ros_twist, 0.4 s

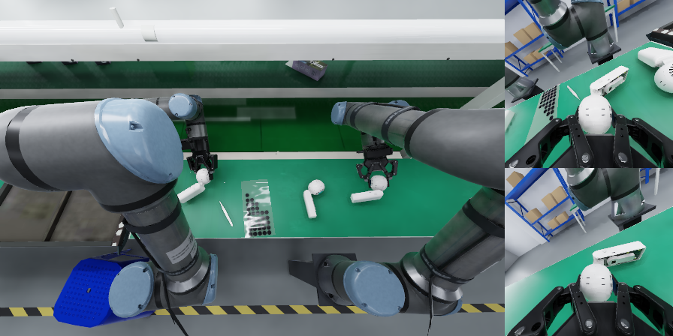R 332 -515 58, -83 -19 -53, 8 89 -46, 59. L 364 198 59, -80 -12 -59, 16 91 -39, 58. Camera 70 3 748, 44 0 -90, 0 -100 0

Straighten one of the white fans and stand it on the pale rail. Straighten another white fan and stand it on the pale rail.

right_twist: {linear: {x: 0.117, y: -0.007, z: 0.023}, angular: {x: -0.96, y: 0.35, z: 0.60}}
right_gripper: {position: 0.019}
left_twist: {linear: {x: 0.073, y: -0.004, z: 0.050}, angular: {x: -1.26, y: 0.08, z: 0.32}}
left_gripper: {position: 0.018}
